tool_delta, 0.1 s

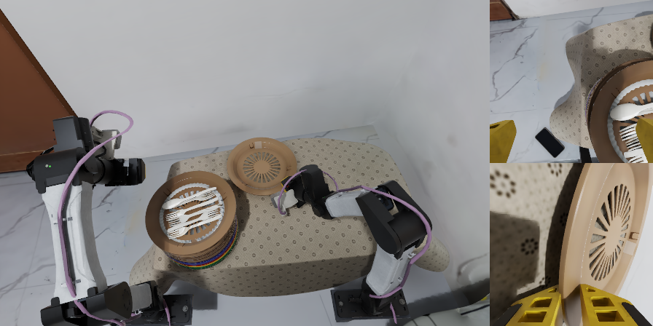R 131 916 508, -47 65 60, -40 -76 51, 13. L -330 625 387, -3 87 50, 100 1 5, 94. Camera 943, -1 83 55, 100 1 0

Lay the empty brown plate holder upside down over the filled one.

R500502499499500499487 L500500500
